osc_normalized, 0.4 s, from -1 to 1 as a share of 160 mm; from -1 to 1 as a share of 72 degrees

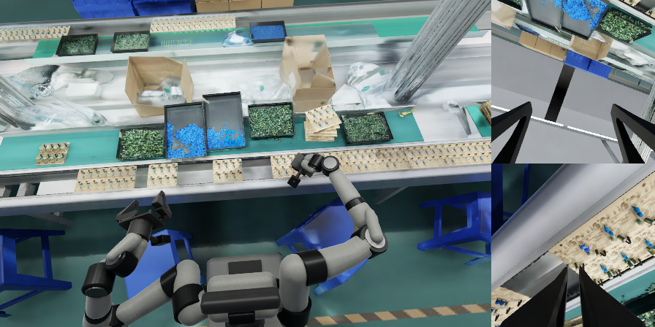R 493 -290 28, 22 2 -98, 59 79 14, 12. L 279 256 376, 92 1 -39, -14 94 -32, 89. Camera 38 -25 1090, 43 -2 -90, -7 -100 -2

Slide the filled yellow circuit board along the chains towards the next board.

[0.112, -0.163, -0.017, 0.240, 0.201, -0.425, 0.71, 0.000, 0.000, 0.000, 0.000, 0.000, 0.000, -0.98]
